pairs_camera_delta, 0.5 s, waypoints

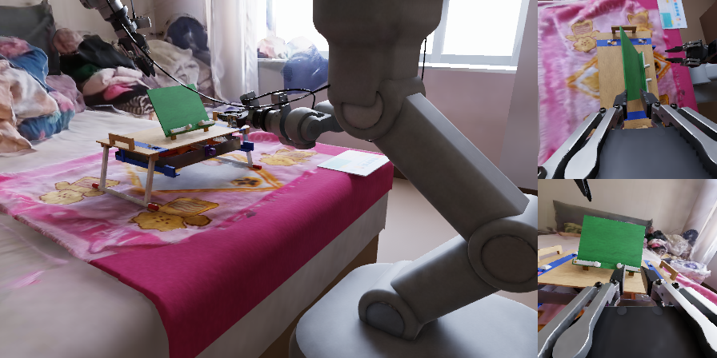R -138 -195 1300, -76 -17 63, 64 -41 65, 29. L -347 -309 1249, 35 74 57, 77 12 -62, 21. Camera 466, 0 -94 -33

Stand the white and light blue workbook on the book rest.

R: position x=+193 y=-3 z=+41 rotation rx=+26.2 ry=+11.4 rz=-5.8 grip=+1 | L: rotation rx=-0.1 ry=+0.0 rz=+0.0 grip=+1
